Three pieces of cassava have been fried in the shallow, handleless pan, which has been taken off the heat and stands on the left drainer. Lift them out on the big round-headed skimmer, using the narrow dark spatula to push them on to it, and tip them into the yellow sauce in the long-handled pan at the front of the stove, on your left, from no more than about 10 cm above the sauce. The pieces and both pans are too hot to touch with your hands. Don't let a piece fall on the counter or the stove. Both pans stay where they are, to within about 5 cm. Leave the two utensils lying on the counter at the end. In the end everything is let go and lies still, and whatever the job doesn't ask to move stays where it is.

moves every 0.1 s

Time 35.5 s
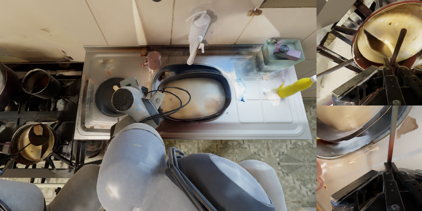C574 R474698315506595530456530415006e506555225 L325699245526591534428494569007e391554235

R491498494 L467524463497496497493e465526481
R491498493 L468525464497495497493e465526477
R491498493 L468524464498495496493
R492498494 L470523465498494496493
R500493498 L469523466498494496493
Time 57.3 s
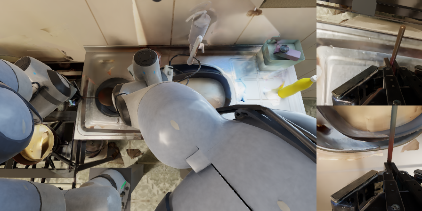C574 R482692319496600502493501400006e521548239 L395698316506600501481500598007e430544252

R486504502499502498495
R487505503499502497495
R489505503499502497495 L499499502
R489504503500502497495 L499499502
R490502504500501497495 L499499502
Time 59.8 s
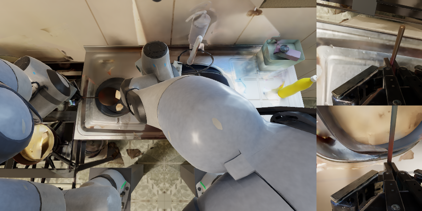C574 R491685319497600500491500400006e528544237 L395698316507600501481501598007e430544252

R502499504
R502499504
R502499504
R502499503
R501499502
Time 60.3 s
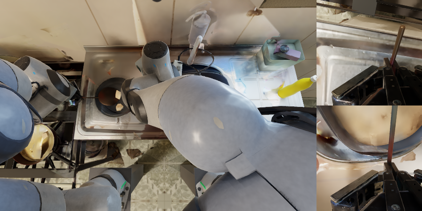C574 R491685320497600501492501400006e528544237 L395698316507600501481501598007e430544252

hold
hold
hold
hold
hold
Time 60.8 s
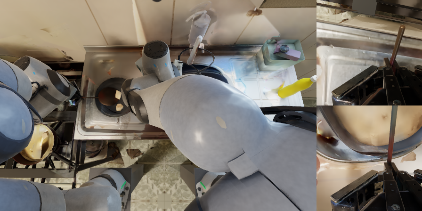C574 R491685320497600502493501400006e528544237 L395698316507600501481501598007e430544252

hold
hold
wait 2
R499508503500500498495
R499514505499500496495
R499515505499500496495
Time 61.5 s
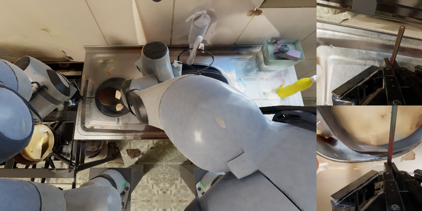C574 R491685320497600501492501400006e528544237 L395698316507600501481501598007e430544252

R498519506500500496495
R497521507500500496495
R496520509500500496495
R495520510500501497495
R494519511
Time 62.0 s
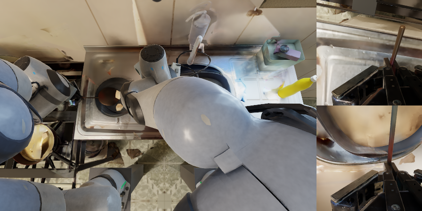C574 R491688319500600500493500400006e526545238 L395698316507600501481501598007e430544252

R494519511
R494518510
R494518509
R493517509
R492516509
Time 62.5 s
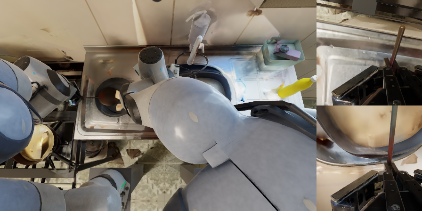C574 R490691319500600501492501400006e524547240 L395698316507600501480501598007e430544252

R493514509
R494513509
R495512509
R496511509
R496511509
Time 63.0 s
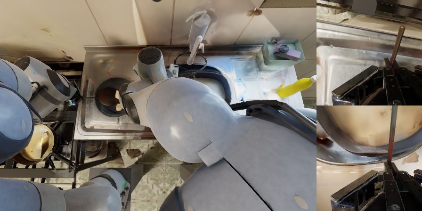C574 R489692320500600501491501400006e523548240 L395698316507600501480501598007e430544252

R497511508
R499510505
R500508503
R500503500
hold
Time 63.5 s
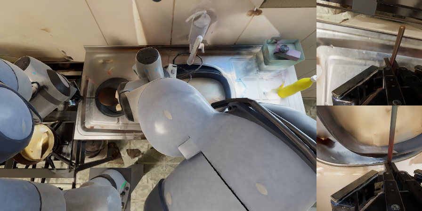C574 R488695322502600501491501400006e519551241 L395698316507600501480501598007e430544252

R500496498
R500496497
R501496496
R501496497
R501496496
R501496496
R501496496
R501496496
R501497496
R502498496
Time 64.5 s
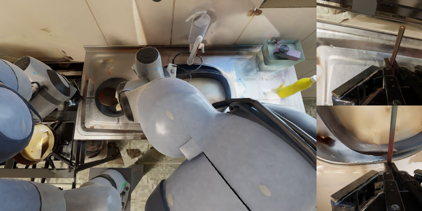C574 R488695322501600501491501400006e519550241 L395698316507600501480501598007e430544252

R502499497
R502500498
hold
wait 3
R496502501
R493503501
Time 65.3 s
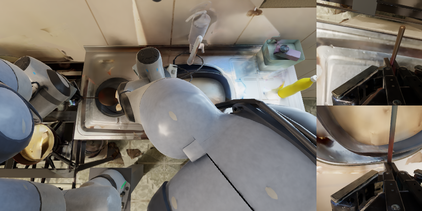C574 R488694321501600500492500400006e520550241 L395698316507600501480501598007e430544252

R489504500
R487504501
R484504501
R483504502
R482503503
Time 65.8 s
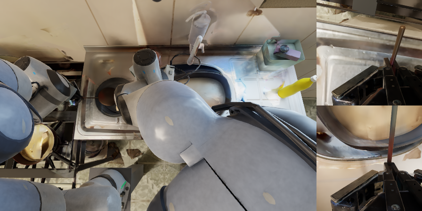C574 R485694319500600501493501400006e519550240 L395698316507600501480501598007e430544252

R482503504
R483501504
R484499505
R484499504
R484499504
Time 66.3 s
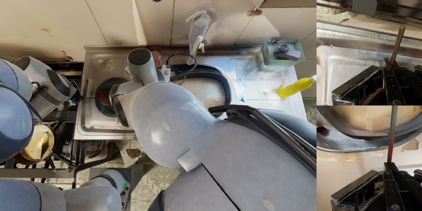C574 R481692319499600500493500400006e518550239 L395698316507600501480501598007e430544252

R484499504
R484499504
R484499505
R485499505501501497495
R485500506501501497495
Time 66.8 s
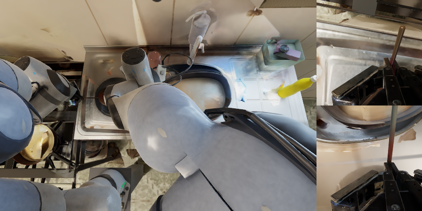C574 R476690318499600500493500400006e518550238 L395698316507600501480501598007e430544252

R485501506501501497495
R494498507501501497495
R503496508501501497495
R511493509501501497495
R515490509501502497495
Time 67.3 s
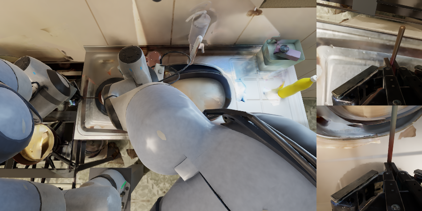C574 R474689318499600500493500400006e518550238 L395698316507600501480501598007e430544252

R522490495501502497495
R525492482
R526495472
R518496476
R515496480
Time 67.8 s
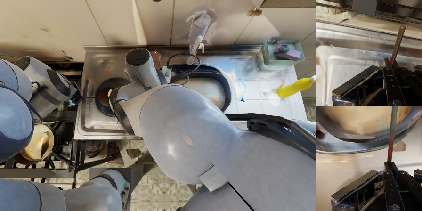C574 R483687313501600498492498400006e524545235 L395698316507600501480501598007e430544253

R513496486
R512497489503501500495
R511497491503501500495
R509497494503501500495
R507496495504501500495
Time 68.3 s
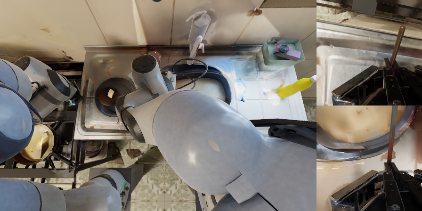C574 R487687307501600498493498400006e528543233 L395698316507600501480501598007e430544253

R506496497504501500495
R505496497504501500495
R505496497503501500495
R503496499503501500495
R502496502503501500495
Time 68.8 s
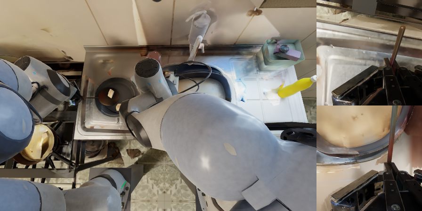C574 R490687304502600498493498400006e531541232 L395698316507600501480501598007e430544253

R500496505504502500495
R499496506504502500495
R499497506504501500495
R499497506504501500495
R499497505
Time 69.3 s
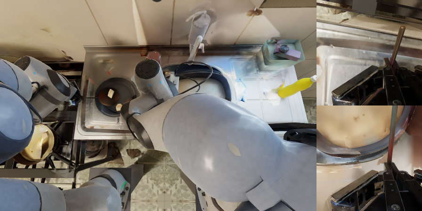C574 R490687305502600500492500400006e531541232 L395698316507600501480501598007e430544253

R499498503
R499498501
hold
hold
hold
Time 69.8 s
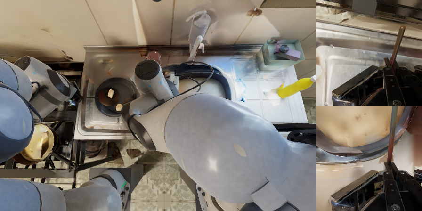C574 R489686305501600501492501400006e532541232 L395698316507600501480501598007e430544252

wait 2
L500500500500500499493
L499499499501500498493
L498498499501500496493
L497497498502500494493
L496495497503501491493
L495493497504502488493
R493501490496505502495 L494490497505502485493
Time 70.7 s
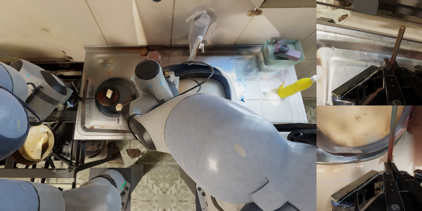C574 R489686305501600501492501400006e532541232 L394698314511599503479500598007e428544252

R485501480492509503495 L493487497506501483493
R480501473489512505495 L486487490506499485493
R477501469488512505495 L479488482505497489493
R476499472488512505495 L476490477504495492493
R476498474488512505495 L475490473503494494493
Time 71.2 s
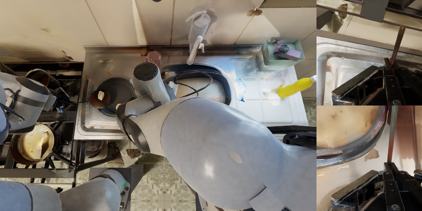C574 R486687298498600493480493402006e532540231 L386697308523597507475499597007e422544250

R476497476488512506495 L475490470503493495493
R476497476488512506495 L476490469503493496493
R476497476488512506495 L477490467504493496493
R476497476488512506495 L478490466504493496493
R476497477488512506495 L478490466504493496493
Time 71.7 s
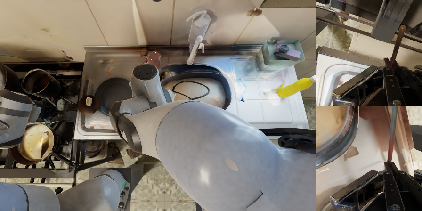C574 R479687288491598482467480408006e531541231 L371698295523597510464499593007e417544246

R476497477488512506495 L478490466504493496493
R475497477488512506495 L477490467504493496493
R475497477489512505495 L478490468504493496493
R475497476489512505495 L477490468504493497493
R474497476488512506495 L476491469504493497493
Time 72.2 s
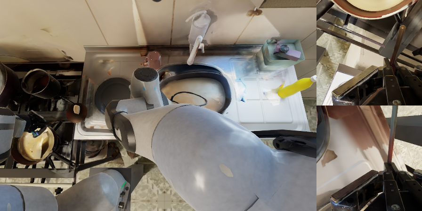C574 R473687281485595474457470415006e531541231 L360697282522597512454499589007e413544243

R474497476488512506495 L475491470504493497493
R480501485491509505495 L474492471504493497493e486499481
R486505493493506504495 L472493472505493497493e484500482
R490508499495503503495 L470493473504494497493
R492511502496502502495 L469494472504494497493
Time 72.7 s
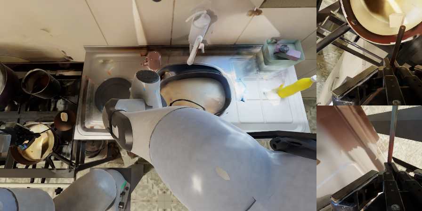C574 R469687275478592468450462422006e531541230 L348696267520596517443498582007e408544238

R492515504497501502495 L468496472503494497493
R492518504497500502495 L468498471502495497493
R492520505 L466503470502495497493
R491521507 L465506470502495497493
R490521508 L465508470502495497493e471514492
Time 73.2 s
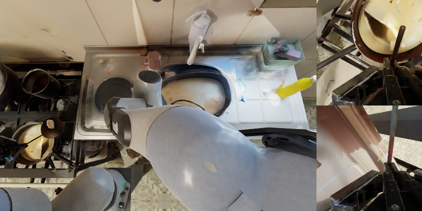C574 R470690276478592468450461423006e529542231 L336696255519596520434497575007e403546235

R490519510 L464510471502495497493e469516491
R490518511 L464512472503496497493
R490517512 L465512472502496497493
R490515513498500502495 L465513472502497497493
R490514513497500502495 L464514474502496498493
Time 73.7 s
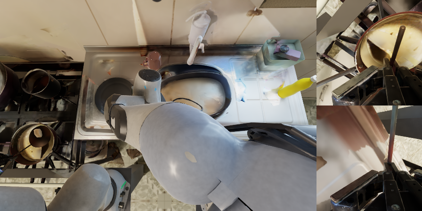C574 R470692279478592468450462422006e525544233 L323699242517596521427498568007e394551232

R490513513497500502495 L464514474503496498493e468521485
R489512513497500502495 L464514473503496498493e468522481
R490512514497500502495 L464513473504496497493
R490512513497499502495 L466512474504497497493
R491511515497499502495 L466512473503497497493
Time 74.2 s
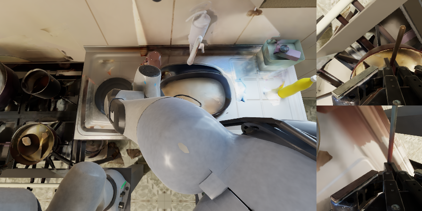C574 R469693283478592468449461423006e524545235 L311703230514596524421497561007e385557228

R491511517498499502495 L465512473503497497493
R492511514 L475510483502499497493e478519480
R492511515e487513516 L478509485503499497493e481518478
R493511515497499501495 L480508487503498497493
R493511517497499501495 L482506488502498497493
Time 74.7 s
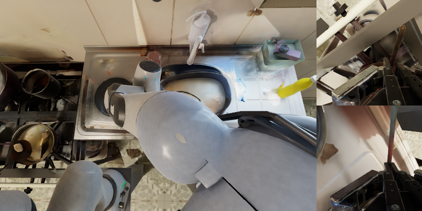C574 R468693288477592469449461423006e523546237 L301707222513596525418496557007e378563223

R494512519497498501495 L485505489502498497493
R495512520497498500495 L492496498495500500493
R495513520497498500495 L498488506489500503493e511488507
R495513520498498500495 L502480512483501505493e521479517
R495513520498497500495 L508473517480501507493
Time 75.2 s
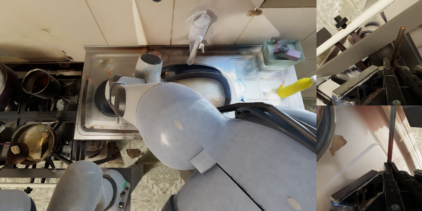C574 R468692294476592469449460424006e522548239 L296706220509599513417500556007e379564225

R496513519498497500495 L515468518479501508493
R496513520497497499495 L519466515479500508493
R496513520497498499495 L521466511479500508493
R496514521498498499495 L520468509480500508493
R497509512 L519470507480500508493
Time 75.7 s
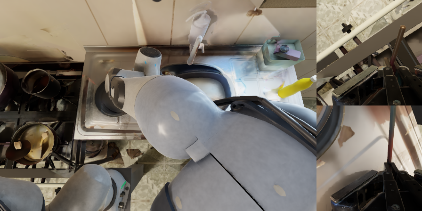C574 R467692299476592468450460423006e520550242 L298697226498599487417506555007e388557237

R498505502498498499495 L517471507479500508493
R499499495497498499495 L516472507479500508493
R498493492497498499495 L515472508479500508493
R497485493497499500495 L515473507479500507493
R496479493 L515474505478500507493
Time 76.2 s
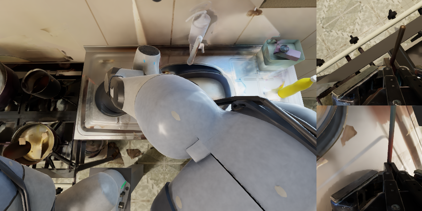C574 R468690300477592468450461423006e521549241 L301686232486590459415510552007e401554250

R511481499502495499495 L511482500484500504493
R526486504506489496495 L507490495489500502493
R528493502506490496495 L504497489494500500493
R533497504509488496495 L502500484495500499493
R537500505511486496495 L502500485496500498493
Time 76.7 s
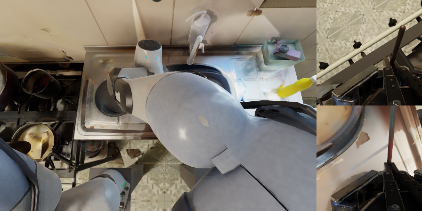C574 R477686303486596474457471415006e526545239 L303682234482585451415512551007e407554255

R530501504510487497495 L502500488497500498493
R531500503510487497495 L502501492
R529499504509486497495 L501501495
R529499505509487497495 L500501498
R520499502506490498495e516493498
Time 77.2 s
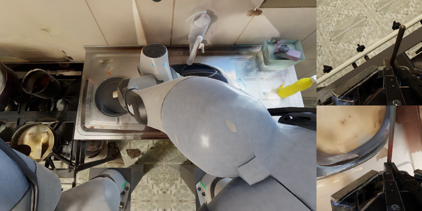C574 R488686307495599485468484407006e530543237 L303682231483584449415514550007e406554255

R517498501505491499495e515493498
R514498501505492499495 L500501502
R513498502505493500495
R513499502504494500495
R513499502503495500495
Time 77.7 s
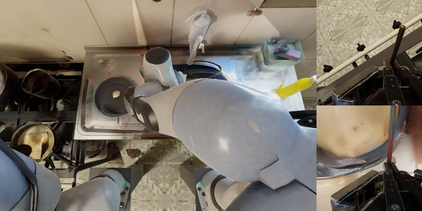C574 R494686308499600493476493403006e534541236 L304683231484584449415514551007e406554255

R512499503502495500495
R512498503502495500495 L499499501
R511498503503495500495 L499499501
R510498502502495500495 L499499501
R506498500501496500495 L499499501
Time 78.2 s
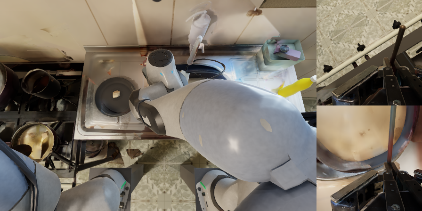C574 R498685310501600496480496402006e536540235 L304683231484584449415514550007e406554255

R504499499 L499499501
R502499500
hold
hold
hold
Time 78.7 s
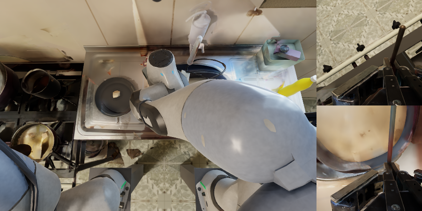C574 R498685309501600496482497402006e536540235 L303682231484584449415514551007e406554255

hold
hold
hold
hold
hold
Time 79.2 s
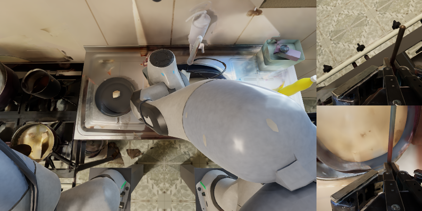C574 R499685309501600496483497402006e536540235 L303682231484584449415514551007e406554255

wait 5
L500500507503506498493
L501500514506513497493
L501500520509519495493
L503499523512522495493
L507498523513523494493
L511497523514523493493
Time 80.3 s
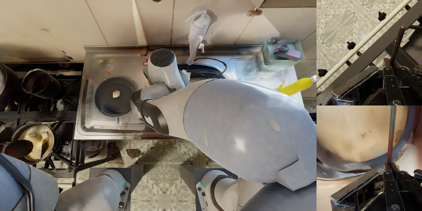C574 R499685310501600496483497402006e537540235 L301684238479589459428514568007e405552251

L513497523515523493493
L514497525515523493493
L514498525515522493493
L514499526515522493493
L514499526515522494493
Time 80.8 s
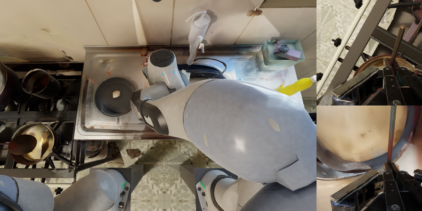C574 R499685309500600496483496402006e537540235 L302683247478595478452509587007e404548241

L513499525515522494493
L514499525514522494493
L516498526514522495493
L524497530512518496493
L531496534510515497493
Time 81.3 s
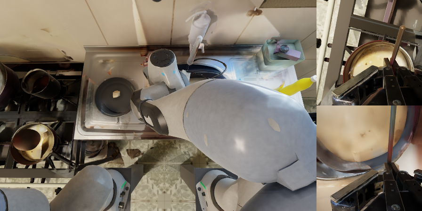C574 R499685309500600496483496402006e537540235 L305684257483599497476498597007e402546235

L538496536508512498493
L543496538507511498493
L545496536507509498493e518488488
L545496534507509498493e517488487
L534496522506506499493
